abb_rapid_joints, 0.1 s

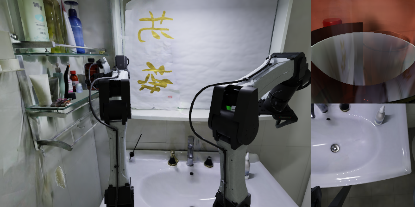R joints -54 78 97 -91 -21 -48, 194 -326 419, 46 -1 -89, -6 -100 -1, 98. L joints 11 106 110 -19 -67 -12, 427 403 542, 20 97 -10, 98 -20 -2, 69. Camera -402 19 665, 96 7 -28, 7 -100 -1
T_ROB_R: MoveAbsJ [-54.3,78.2,96.8,-91.3,-21.5,-47.8], vmax, fine, tool0;
T_ROB_R: g_MoveTo 98.2;
T_ROB_L: MoveAbsJ [10.9,105.5,110.0,-19.4,-66.8,-12.4], vmax, fine, tool0;
T_ROB_L: g_MoveTo 68.8;

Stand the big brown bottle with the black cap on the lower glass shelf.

T_ROB_L: MoveAbsJ [12.4,104.2,110.0,-14.3,-65.9,-11.0], vmax, fine, tool0;
T_ROB_L: g_MoveTo 28.2;
